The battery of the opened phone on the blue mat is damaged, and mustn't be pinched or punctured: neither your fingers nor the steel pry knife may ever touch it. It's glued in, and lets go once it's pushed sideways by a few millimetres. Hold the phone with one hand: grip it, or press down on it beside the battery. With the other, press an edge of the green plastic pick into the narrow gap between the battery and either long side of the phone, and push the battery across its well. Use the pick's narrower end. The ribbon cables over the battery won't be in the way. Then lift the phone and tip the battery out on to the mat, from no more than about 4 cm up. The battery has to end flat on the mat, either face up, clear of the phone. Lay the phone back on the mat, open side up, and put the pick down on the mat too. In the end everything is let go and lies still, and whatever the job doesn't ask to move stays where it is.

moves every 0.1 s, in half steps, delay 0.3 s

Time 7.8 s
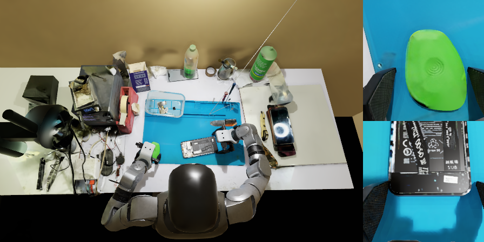C569 R540754319435575487481500598083e570703282 L471753311523575562594500465067e443714242

R496506492
R498506493
R497506495
R497506495
R497504495
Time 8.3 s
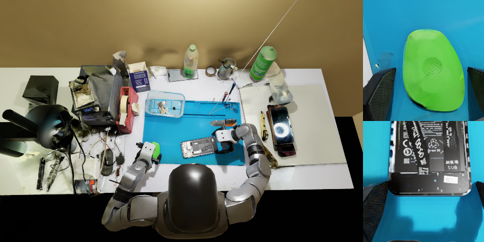C569 R539754319435575486480501598083e570703282 L471753311523575562594500465067e444714242

R498504493
R498506493498498499460 L500500500500500500460
R499504496498500499460 L500500500500500500460
R501504496498500499460 L500500500500500500460
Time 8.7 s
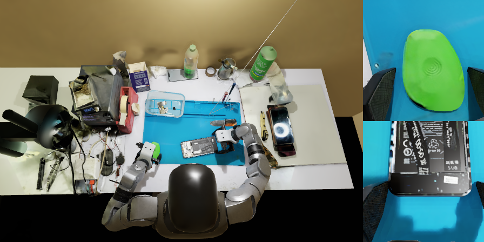C569 R539754319435575486480501598081e570703282 L471753311523575562594500465061e444714242

R499504496498500499460 L500500500500500500460
R499504496498500499460 L500498500500500500460
R499504496
R499504496
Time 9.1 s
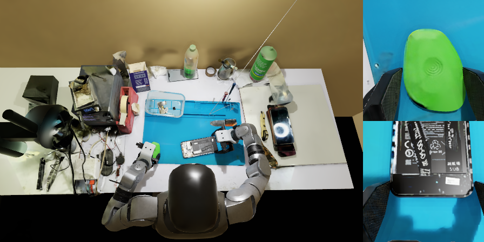C569 R539754319435575486479501598079e570703282 L471754311523575562594500465055e443714243

R499504497 L504484501502512507490
R499504497 L507468504502524513490
R501504496 L513468504502534520490
R499504496 L518478497498538520490
R499504497 L518488497497538522490
R499504497 L517488499499538523490
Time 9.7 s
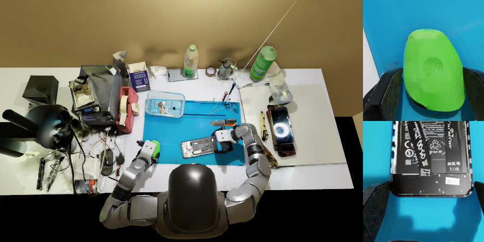C569 R539754319435575486479501598079e570703282 L472749313525575561589507455055e441712246

R499504496 L520490502499538523490
R499504496 L520490502501538523490
R499504497e503492503 L520492502499538523490
R499504497e504490506 L520494502498538525490
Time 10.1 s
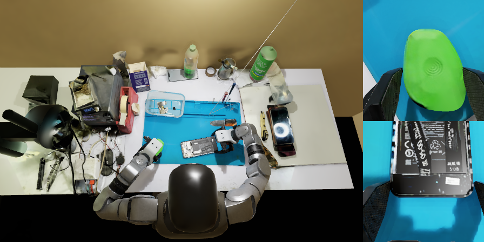C569 R539754319435575486479501598079e570703282 L476745314530579554571519433055e437707256

R499504497 L522496505500538525490
R499504496 L520496504500538525490
R499504496 L519498506500538525490
R501504498 L520496509500536525490
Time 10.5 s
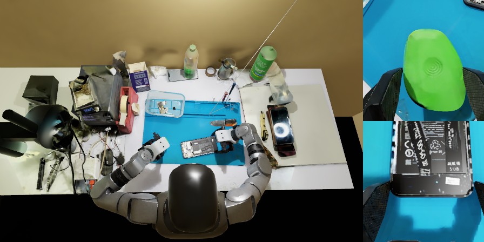C569 R539754319436575485479501598079e570702283 L481743315531582548552527419055e436702265

R501504496 L520500511500536525490
R501504496 L519500512500536525490
R501504496 L523500514500536525490
R501504496 L527498515502536526490
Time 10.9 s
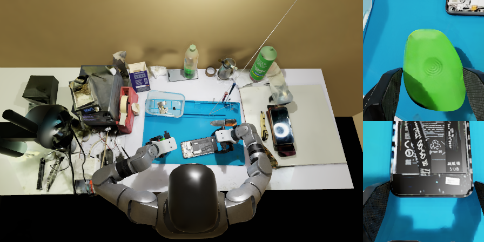C569 R539754319436575486479501598079e571702283 L486741316531586541527534410055e438697275

R499504496 L526498517502536526490
R501504496 L524498518503536524490
R499504496 L525498521503536524490
R501504496 L527498521503536524490
